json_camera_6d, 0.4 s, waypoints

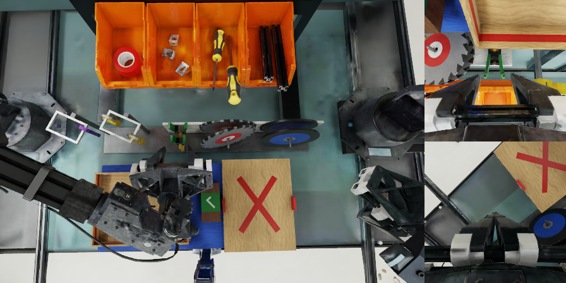R 270 129 433, -18 35 92, -76 -64 9, 0. L -77 20 530, -3 -57 82, -100 5 -1, 47. Camera 682, 2 -16 -99
{"right": {"position": [0.270, 0.129, 0.433], "rotation": [-0.620, 0.684, -0.385, -0.763, -0.640, 0.091], "gripper": 0.000}, "left": {"position": [-0.077, 0.020, 0.530], "rotation": [0.038, 0.819, 0.573, -0.999, 0.050, -0.005], "gripper": 0.047}}

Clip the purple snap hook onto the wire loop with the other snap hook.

{"right": {"position": [0.270, 0.129, 0.433], "rotation": [-0.618, 0.686, -0.384, -0.765, -0.638, 0.092], "gripper": 0.000}, "left": {"position": [-0.142, 0.071, 0.486], "rotation": [0.617, 0.726, 0.303, -0.771, 0.635, 0.048], "gripper": 0.049}}
